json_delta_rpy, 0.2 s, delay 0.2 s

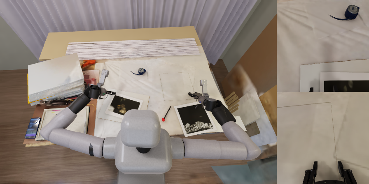R 483 -416 18, 72 12 -68, 6 -99 -12, 47. L 448 241 78, 45 -24 -86, -28 -95 12, 47. Camera -149 19 1083, 52 1 -86, 1 -100 -1

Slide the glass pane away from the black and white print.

{"right": {"position": {"x": -4.5, "y": 16.7, "z": -0.2}, "rotation": {"roll": 0.3, "pitch": 0.0, "yaw": -2.3}, "grip": 0.67}}
